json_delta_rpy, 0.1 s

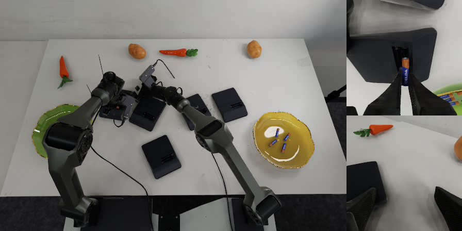R 534 166 22, 49 76 -42, 83 -55 -2, 93. L 417 258 53, 13 29 -95, -95 30 -4, 9. Camera 5 -5 857, 41 -1 -91, -1 -100 0

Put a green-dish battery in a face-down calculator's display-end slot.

{"right": {"position": {"x": 0.1, "y": 0.5, "z": 0.2}, "grip": 0.94}, "left": {"position": {"x": -0.3, "y": 0.2, "z": -0.3}, "rotation": {"roll": 0.0, "pitch": 0.1, "yaw": 0.2}, "grip": 0.00}}
